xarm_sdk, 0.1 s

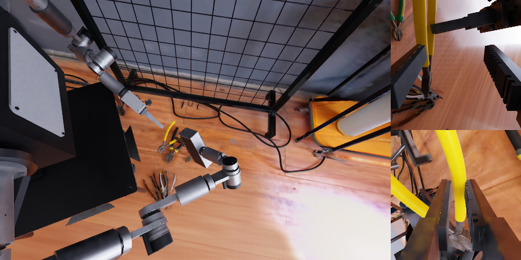R 357 -87 217, -39 66 -65, 19 -63 -75, 10. L 304 -24 297, 48 -69 -54, 12 -56 82, 44. Camera 317 -353 991, 16 34 -93, 93 -36 3
right.set_servo_cartesian([357.1, -86.7, 217.2, -130.6, 6.8, 24.9])
right.set_gripper_position(97)
left.set_servo_cartesian([304.4, -24.1, 297.3, 123.7, -11.0, 27.6])
left.set_gripper_position(407)

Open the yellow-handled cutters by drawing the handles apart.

right.set_servo_cartesian([362.7, -90.3, 230.7, -127.9, 6.6, 23.7])
right.set_gripper_position(0)
left.set_servo_cartesian([305.1, -15.7, 281.4, 123.6, -18.8, 25.2])
left.set_gripper_position(392)
